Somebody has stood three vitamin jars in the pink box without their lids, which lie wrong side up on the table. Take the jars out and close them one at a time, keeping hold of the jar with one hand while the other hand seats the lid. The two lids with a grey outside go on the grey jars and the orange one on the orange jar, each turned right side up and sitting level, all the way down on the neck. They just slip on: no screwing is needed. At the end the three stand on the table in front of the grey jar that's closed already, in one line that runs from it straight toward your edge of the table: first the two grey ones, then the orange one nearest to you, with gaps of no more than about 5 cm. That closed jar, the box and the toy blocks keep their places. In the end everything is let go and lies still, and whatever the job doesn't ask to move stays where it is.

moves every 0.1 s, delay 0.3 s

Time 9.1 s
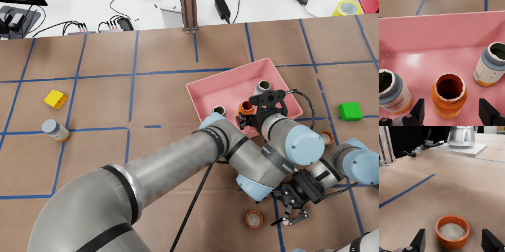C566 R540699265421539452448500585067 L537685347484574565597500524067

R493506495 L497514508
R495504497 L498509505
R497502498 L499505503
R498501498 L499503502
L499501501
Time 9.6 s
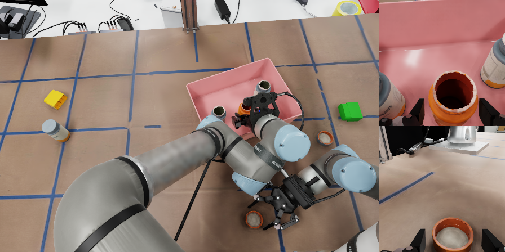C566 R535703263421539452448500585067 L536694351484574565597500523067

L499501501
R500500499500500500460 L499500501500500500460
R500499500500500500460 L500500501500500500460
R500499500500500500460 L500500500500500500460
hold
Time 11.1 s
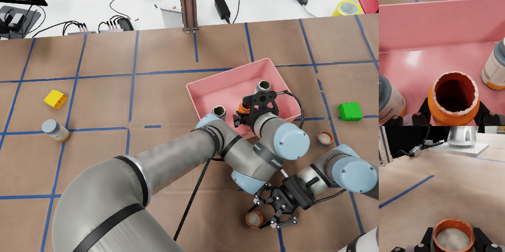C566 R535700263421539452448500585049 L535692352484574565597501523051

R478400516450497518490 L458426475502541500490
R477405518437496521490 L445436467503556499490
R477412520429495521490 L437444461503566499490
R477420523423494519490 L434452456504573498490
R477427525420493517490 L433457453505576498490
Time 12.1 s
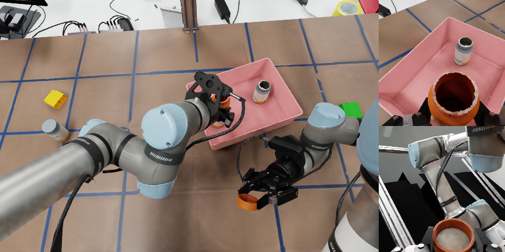C566 R522650271426456450434558547049 L510657337544574551576499435051

R466454534417486499490 L448474461502558494490
R461459536417484497490 L446474460501556494490
R457463537418483495490 L444473458501556494490
R450471540419482493490 L441472452500556495490
R444476541420481492490 L439471446500556495490
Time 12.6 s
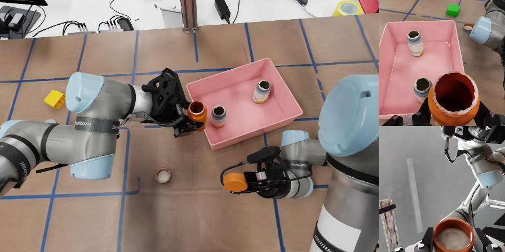C566 R514632280431428495429568481049 L495651326567572515523499403051

R438485542427481492490 L446472447500550495490
R434493541433482491490 L453474450500543496490
R439499536449486493490 L467480462499530496490
R445502530462489494490 L479487475499519497490
R459503521476493496490 L489492486499510498490
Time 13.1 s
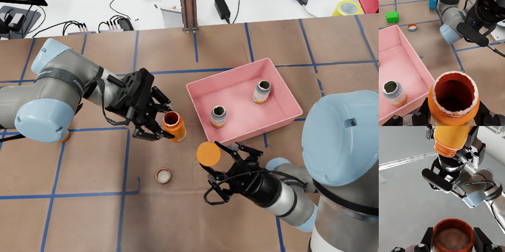C566 R499622292424447537442530424049 L480645314568570480472499404051

R471502515487496497490 L494496493500505499490
R483501509493498499490 L497498497
R490501505497500499490 L499499498
R495500503
R498500502
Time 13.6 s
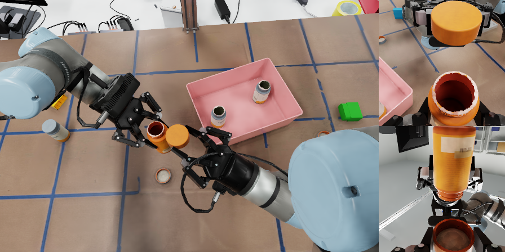C566 R484622301417468545452501412049 L473641307565568465453500412051

hold
hold
hold
hold
hold
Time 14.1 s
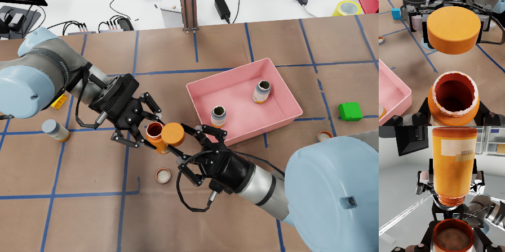C566 R482622302416469545452500412049 L473641306564568465452500412051

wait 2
R496501502
R492502504
R483504509
R475507513
R470508516
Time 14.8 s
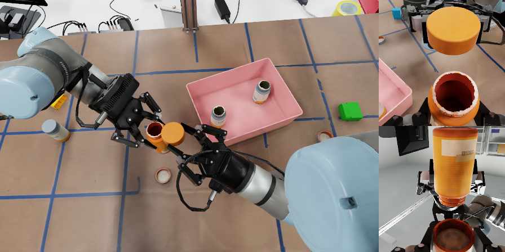C566 R482622302416469546452500412049 L473641306564568465452500412051

R467509517
R472508515
R477508512
R485507508
R490508505
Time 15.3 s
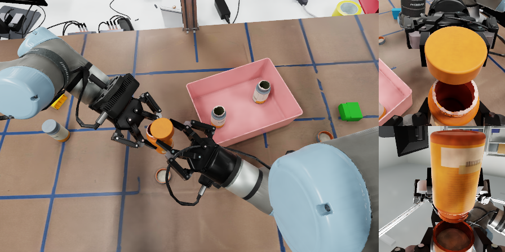C566 R475623306416469545452500412049 L473641306564568465452500412051

R495509503
R498511502
R499512501
R500512500
R500511500
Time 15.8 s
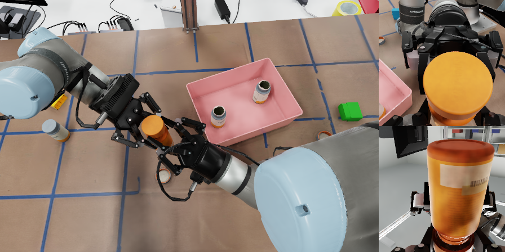C566 R470625308416469546452500412049 L473641306564568465452500412051

R500510500
R500507500
R500505500
R500503500
R500503500
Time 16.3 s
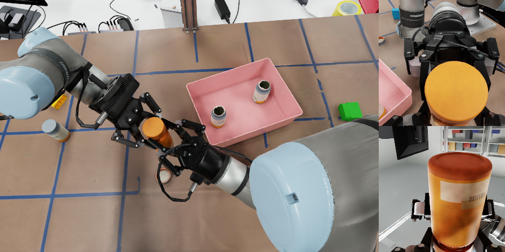C566 R470628308416469546452500412049 L473641306564568465452500412051

R500502500
R500502500
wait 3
R500502500500499500518
R500502501500499500518
R500502500500499500518
R500502501500500500518
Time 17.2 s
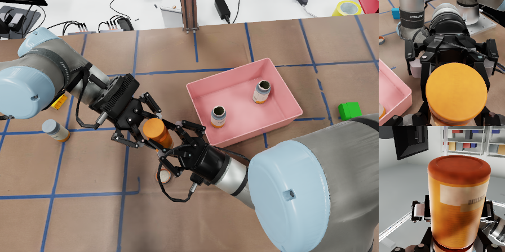C566 R470629308416469545452500412049 L473641306564568465452500412051

R503503499499500500518 L500500501
R506501498 L499500501
R519500493501501500500 L493501502
R532500489502501501500 L486501504
R554498489510504502500 L467505502
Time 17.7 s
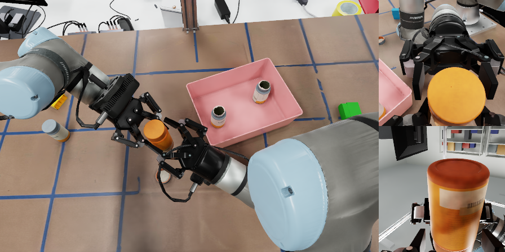C566 R470629308416469545453500412067 L473641306564568465452500412051

R572496489517506504500 L450508500
R589498495529510506500 L430514491500500501490
R600501500539514508500 L415519482
R606507504551518507500 L406524473501500502490
R609512507560520506500 L401527466
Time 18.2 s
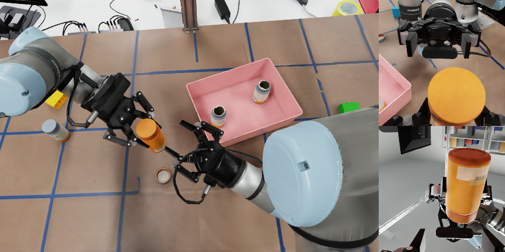C566 R482629306418464545450505413067 L466642307565568465453500412051

R607519508568522503500 L400530461501500502490
R605524509572523500500 L400532458501500502490
R601528509575523494500 L401534457501500503490
R598532509576523490500 L402536456
R594535510576523484500 L404539455
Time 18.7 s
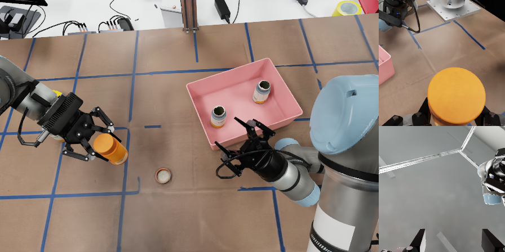C566 R514630307430437532434541437067 L439649300563570466453500412051

R592538511575524479500 L404541455501500502490
R589540512574524473500 L406545454501500502490
R588542513572524469500 L407547454501500503490
R587545514570524463500 L411553455
R588547516567525459500 L414558456
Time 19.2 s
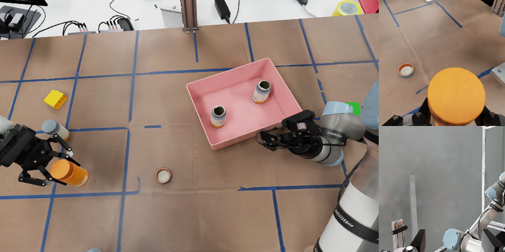C566 R543639310426433496433574503067 L409659287562572467453500412051

R589551518564525455500 L423566461501501502490
R590555519561526451500 L432572464
R592559521556526449500 L448569472
R593563521552526447500 L463563479
R593567522545524449500 L478548486
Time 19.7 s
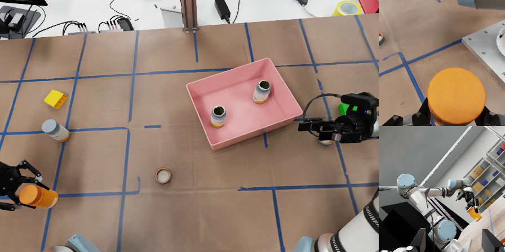C566 R568653314404476483471565570067 L382676275560574468453500412051

R592570522539523452500 L488534491
R584573521530519460500 L494521494
R577574520523515468500 L498513496
R559565516515511478500 L499507498499500500516
R545555513510507486500 L500505498499500500516
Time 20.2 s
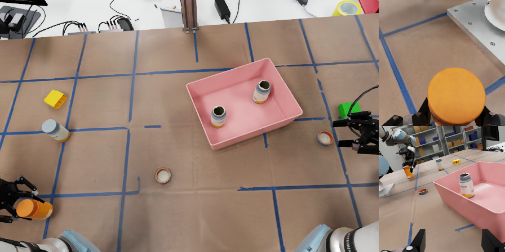C566 R595674320405530510518523596067 L371692269559574469453500412051

R528539508505504492500 L501503498499500500516
R516524505503502496500 L501502499500500500516
R508513502 L501502499500500500516
R503506501
R501503500
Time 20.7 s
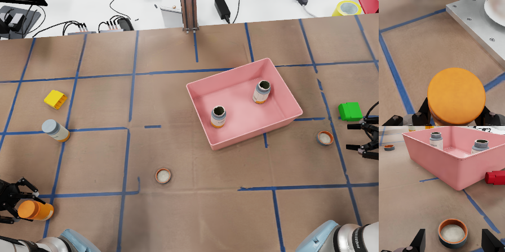C566 R612692325416548527531501595067 L370694269559574468453500412058

hold
hold
hold
hold
hold
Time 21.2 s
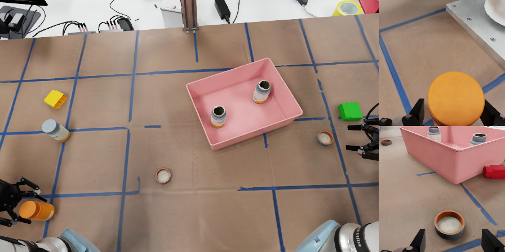C566 R614695325417548528532500595067 L371695269559574468453500412067

L497492501
L495484503
L490471507
L486460510
L487449519
L489442527
L503437542
L517436555
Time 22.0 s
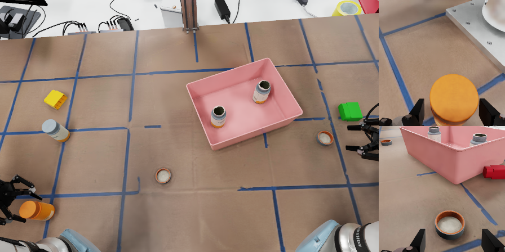C566 R614695325417548528532500595067 L369689270559574468453500412067

L539443563500504500500
L557451567500507500500
L574462566500517500500
L586471563500524500500
L594480558500535500500
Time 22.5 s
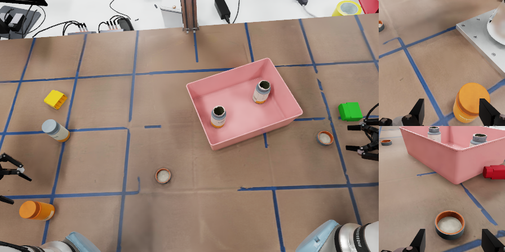C566 R614695325417548528532500595067 L371672283559574468452500412067

L599485554500543500500
L603490550500551500500
L605494547500557500500
L606497544500562500500
L607499543500566500500
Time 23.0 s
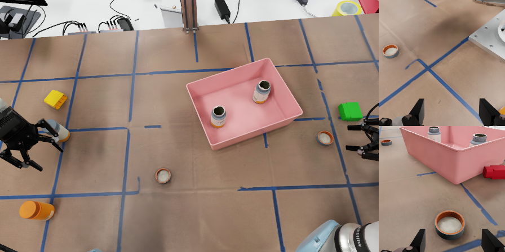C566 R614695325417548528532500595067 L395663301548574453430500429067

L608501541500570500500
L608503540500572500500
L609504538500574500500
L610505538500574500500
L610507537500574500500
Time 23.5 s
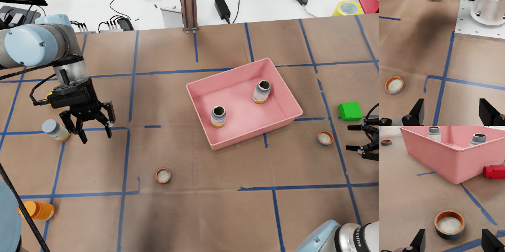C566 R614695325417548528532500595067 L426662315509574434401500486067

L611508536500573500500
L612509535500571500500
L613510535500569500500
L613511534500566501500
L614512533500562501500
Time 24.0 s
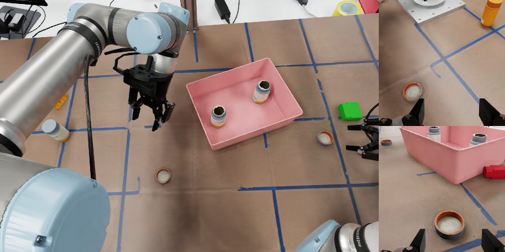C566 R614695325417548528532500595067 L458664327461574446419500559067

L614514532500556501500
L614516531500551500500
L608520528500541500500
L601522526500532500500
L580520519501521500500
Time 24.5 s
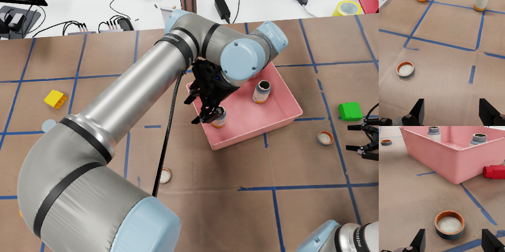C566 R614695325417548528532500595067 L491668338435574482474500597067

L560517513500513500500
L538512507500507500500
L522508504500504500500
L512505502
L506503500
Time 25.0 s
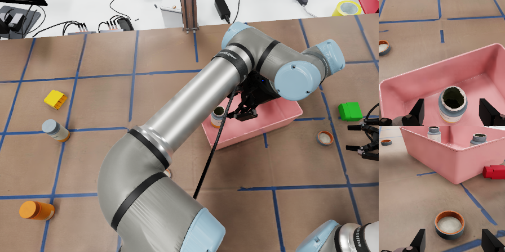C566 R614695325417548528532500595067 L518674345433574503505500600067

L504501500
L502501499
hold
hold
hold
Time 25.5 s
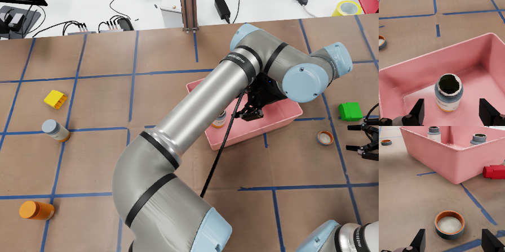C566 R614695325417548528532500595067 L522675346433574505507500600067

hold
hold
hold
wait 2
L500498501
L500498501
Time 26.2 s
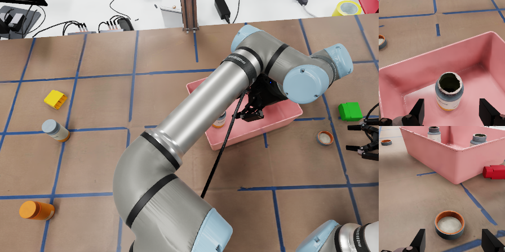C566 R614695325417548528532500595067 L522676346433574505508500600067

R497502501 L498503501
R493505502 L495508501
R485512505 L488521502
R477518507 L481533502
R473521508 L476543502
R470522509 L473549502
R474519508 L474548502
R478516507 L476544502
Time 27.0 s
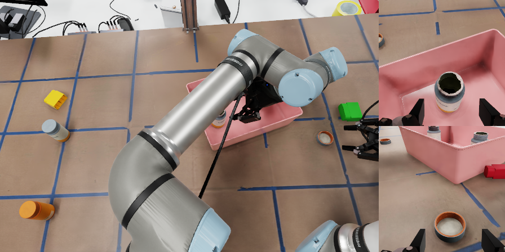C566 R611697326417548528532500595067 L520680346433574505508500600067

R484512505 L481534501
R489508503 L486526501
R493505502 L491517501
R496503501 L494511501
R498502501 L496506500
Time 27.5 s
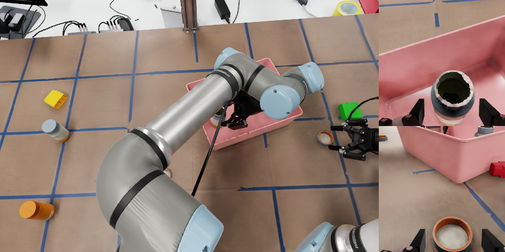C566 R604702328417548528532500595067 L513693347433574505508500600067

L498504500
L498502500
hold
R500500500500500500460 L499500500500500500460
R500499500500500500460 L499500500500500500460
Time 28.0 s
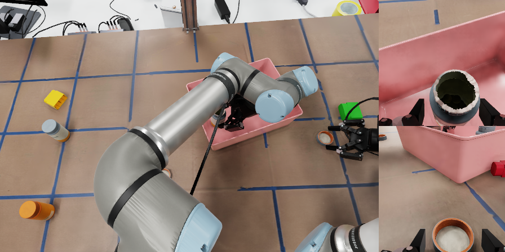C566 R603703329417548528532500595067 L512696347433574505508500600067

R500499499500500500460 L500499500500500500460
hold
R500499500500500500460 L500500500500500500460
R500499500500500500460 L500500500500500500460
R501499500500500500460 L500500500500500500460
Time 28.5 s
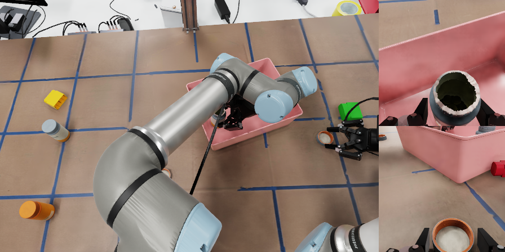C566 R602703329417548528532500595054 L511696347433574505508500600055

R501499500500500500460 L500500500500500500460
hold
hold
R500494500499500500490 L500491500
R499489500499499501490 L500482500
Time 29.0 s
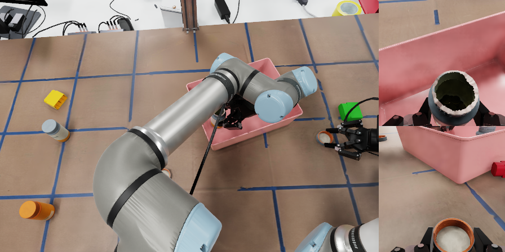C566 R602703329417548528532500595049 L511696347433574505508500600051

R490470496494497507490 L500461500
R481454493489494513490 L500441500500499500490
R465437486481489523490 L496427494500489500490
R451424481474486531490 L491419488500479501490
R438419476465482538490 L481423477500461501490
R429416473458480543490 L473430467500446502490
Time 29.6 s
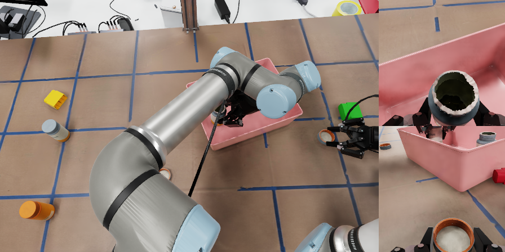C566 R601697328414545524529506595049 L511688347433574505507501600051

R423419471451478546490 L466445459499433502490
R421422470446476547490 L463455455499425503490
R420427471441476546490 L463463455498420503490
R420431472437476544490 L464468457497417503490
R420435474433476541490 L465469459497416503490
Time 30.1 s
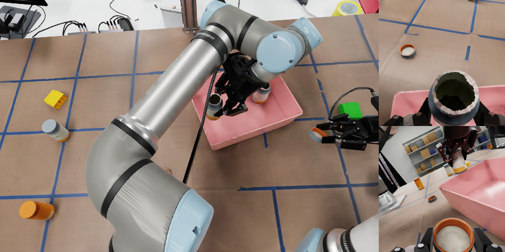C566 R582674321401511496502547588049 L505666340437574477466500594051

R420439476431476538490 L466471460496416502490
R419443477428476534490 L465473462496416501490
R418446477426476530490 L465474463496416501490
R415449478424477525490 L462473463496416500490
R413452479423477521490 L460473463497416499490
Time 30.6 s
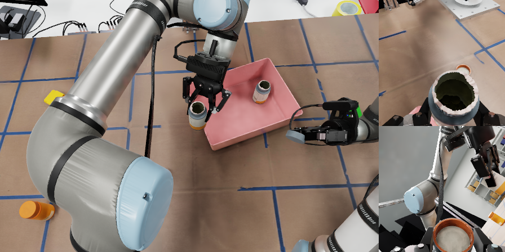C566 R557653312411458482455580539049 L494657327476572435407500536051

R408455479423477515490 L459472461497418499490
R404457479423477511490 L457470459497420498490
R400461479426478506490 L464474462497433498490
R396463479429478502490 L470477466498445498490
R395468484436480499490 L481485476499464498490
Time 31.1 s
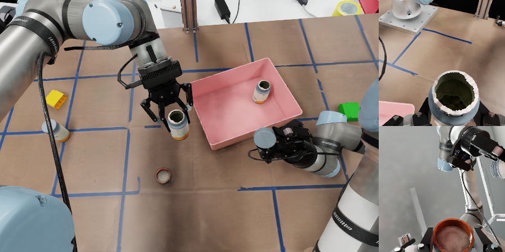C566 R532636305428431509434565464049 L482648316535570438413500451051

R394473488442482496490 L489491485499478499490
R405482495455485495490 L494496492499488499490
R415488501465488495490 L497499496500494500490
R436495504478492496490 L499500498
R454498505487495497490
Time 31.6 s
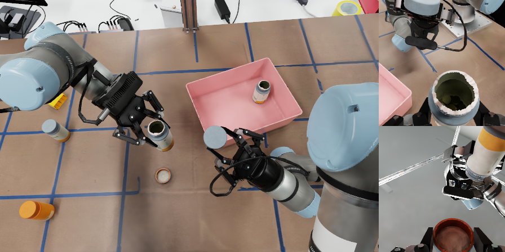C566 R501624300425446538445519419049 L473641307563568463449500414051

R471500504493498498490
R484500503497499499490
R491501501
R496501500
R498501499
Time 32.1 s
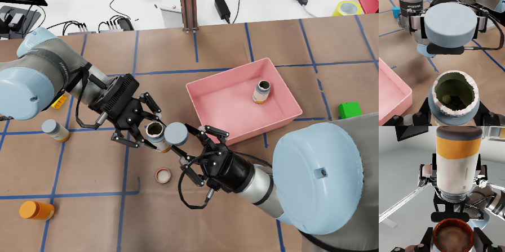C566 R483622302420459543452501412049 L473641306564568466453500412051

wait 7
R496501502
R491502505
R481505510
R473507514
R470509516
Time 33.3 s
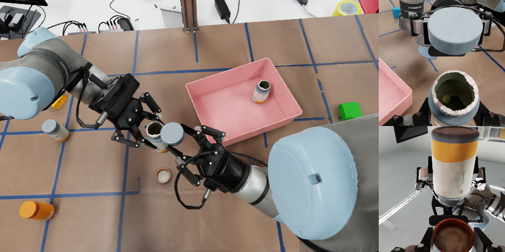C566 R482622302420459543452500412049 L473641306564568466453500412051

R468509517
R474508514
R480506511
R488506507
R493506504
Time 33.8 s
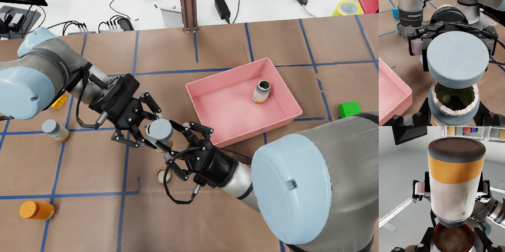C566 R474624305420459543453500412049 L473641306564568466453500412051

R497508502
R499510501
R500509500
R500508500
R500506500
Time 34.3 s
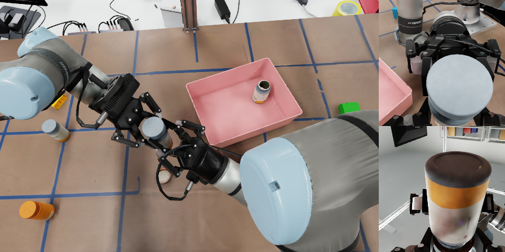C566 R470627307420459543453500412049 L473641306564569466453500412051

R500505500
R499503500
R499502500
hold
hold
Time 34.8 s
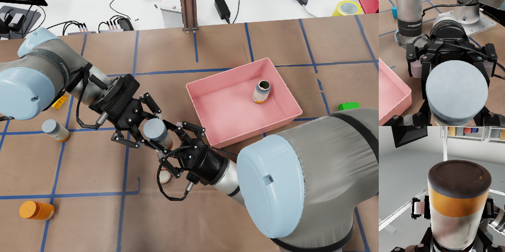C566 R471629307420459544452500412049 L473641306564569465453500412051

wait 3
R499501500500500500518
R499501500500500500518
R499501500500500500518
R499502500499500500518
R502502498499499500518
R506501497 L498501500
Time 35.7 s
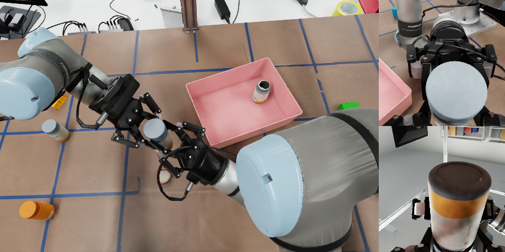C566 R471629307420459544452500412049 L473641306564568465453500412051

R513505492496499501500 L492501503
R520509487492499501500 L486502505
R516521484477499505500 L467505509499498500490
R510532481464498508500 L451509513499496500490
R498542483449498514500 L430515514500492501490
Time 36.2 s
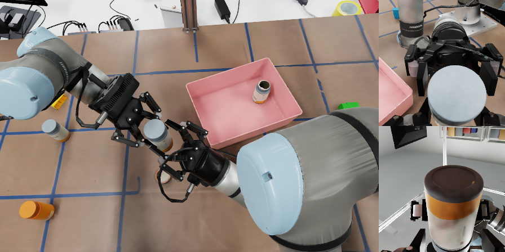C566 R472630306420459544453499412067 L473641307564568466453500412051

R488550485438499519500 L415520514500489501490
R483552487431502524500 L404526511500486502490
R481553488428505528500 L399529509500483502490
R482552488428509532500 L396532507500481502490
R484551488429512535500 L396535506500479502490
